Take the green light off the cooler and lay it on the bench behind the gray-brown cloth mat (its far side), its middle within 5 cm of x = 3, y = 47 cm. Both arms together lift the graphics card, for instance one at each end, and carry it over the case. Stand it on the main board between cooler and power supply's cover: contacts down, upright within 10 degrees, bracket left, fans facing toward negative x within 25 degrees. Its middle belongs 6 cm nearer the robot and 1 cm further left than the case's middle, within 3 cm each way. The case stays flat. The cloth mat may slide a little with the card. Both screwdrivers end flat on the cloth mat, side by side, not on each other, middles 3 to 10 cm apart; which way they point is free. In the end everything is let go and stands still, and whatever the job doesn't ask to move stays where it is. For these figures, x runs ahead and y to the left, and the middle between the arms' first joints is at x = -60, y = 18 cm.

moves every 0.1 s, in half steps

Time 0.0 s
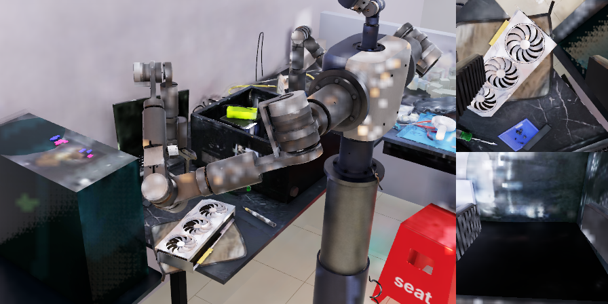C528 R571752795503600494560503580075e627717786 L461719620499600500403499478074e458689564

R480492500498496501500e483492500
R424466491496486505500e437470499
R373436486495478511500e394440498
R352414477497472512500e376420494
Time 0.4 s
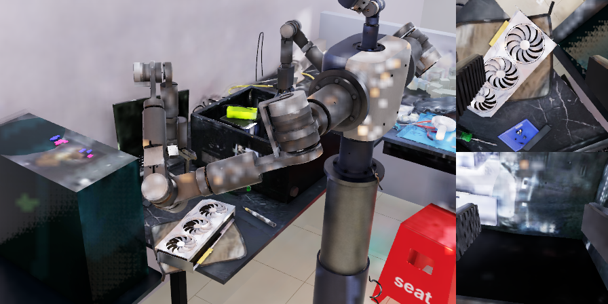C528 R555744795500600492551507586075e616710786 L461719620499600500403499478074e458689564

R366410472499474508500e386414489
R408432476501482504500e423436489
R459466485501490504500e465472493
R489488491
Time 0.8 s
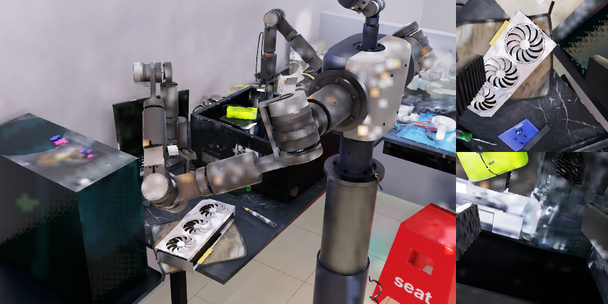C528 R540734792497600492541508591075e602699784 L461719620499600500403499478074e458689564

R495496494
R495496494
R497496492
R496498495
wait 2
R488498497502496499500e492492499
R458494493503486500500e475472496
R427490489504472499500e455450493
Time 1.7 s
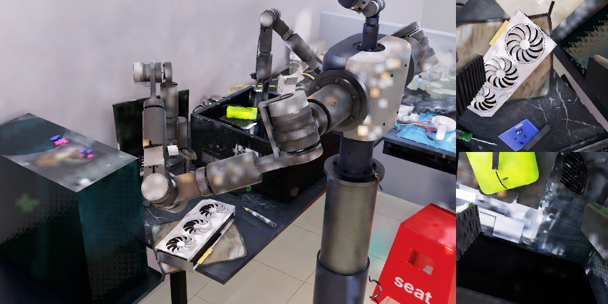C528 R533734791498600493533507594075e598696784 L461719620499600500403499478074e458689564

R415486488506466498500e446432490
R417482491509468499500e447426489
R433484497510474497500e457434489
R460488500509484499500e471456491
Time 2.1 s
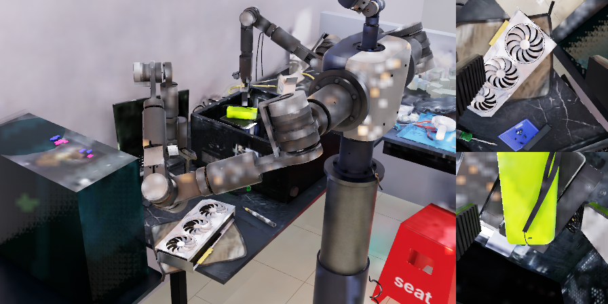C528 R518731791500600499512501599075e589683782 L461719620499600500403499478074e458689564

R484492499504494499500e489482495
hold
hold
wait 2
R497526500e503514498
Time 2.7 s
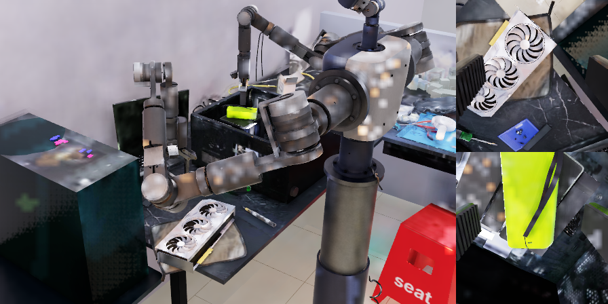C528 R517731791500600500511500599075e588682781 L461719620499600500403499478074e458689564

R493574498e511536492
R496584495e512542489
R504546495e508524494
R503512498
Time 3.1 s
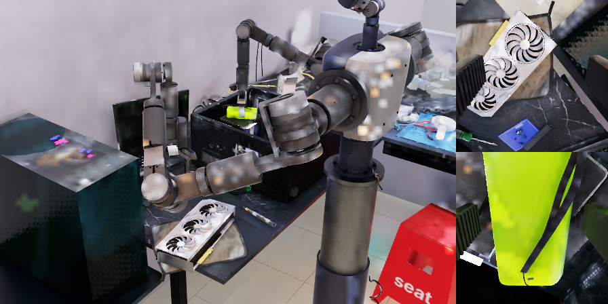C528 R516744790501600500511500599075e590687780 L461719620499600500403499478074e458689564

hold
hold
hold
R499500498500500500462
R500500500500500500462
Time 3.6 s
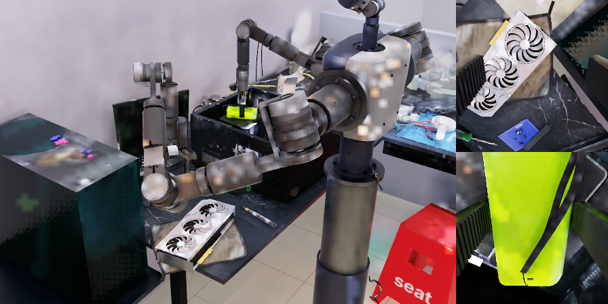C528 R516744790501600500511500599059e590687780 L461719620499600500403499478074e458689564

R500500500500500500473
R500500500500500500483
R500500500500500500484
R500500500500500500484
R500474500
R500450500
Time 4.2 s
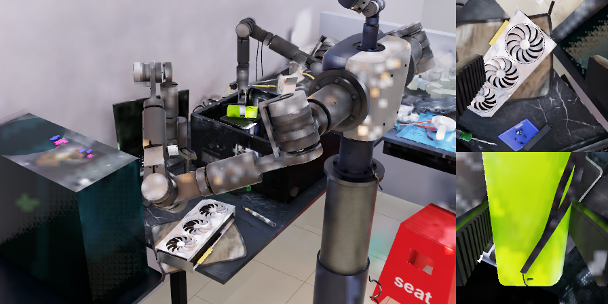C528 R517741791501600501511499599054e589686780 L461719620499600500403499478074e458689564

R498466501
R496490501
R498498501
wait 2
R499500498e500502500
R499500498500508500490e500504497
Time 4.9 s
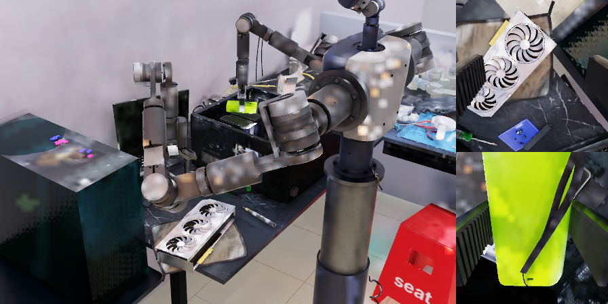C528 R516737791500600501512499599054e588684780 L461719620499600500403499478074e458689564

R500500497500518500490e499506496
R498502494500524500490e498508494
R498502494500530500490e497510490
R498500494500536503490e497512490
